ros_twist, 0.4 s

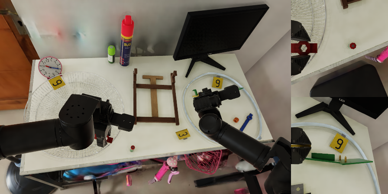R 571 -502 74, 56 -45 -70, -83 -31 -47, 5. L 393 0 94, -5 -6 -100, -92 39 2, 31. Camera 158 -11 893, 44 -20 -87, -15 -98 14

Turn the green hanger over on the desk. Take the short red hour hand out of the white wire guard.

right_twist: {linear: {x: 0.000, y: 0.001, z: 0.000}, angular: {x: 0.00, y: 0.00, z: 0.00}}
right_gripper: {position: 0.040}
left_twist: {linear: {x: -0.088, y: -0.064, z: 0.011}, angular: {x: -0.04, y: 0.03, z: 0.03}}
left_gripper: {position: 0.000}
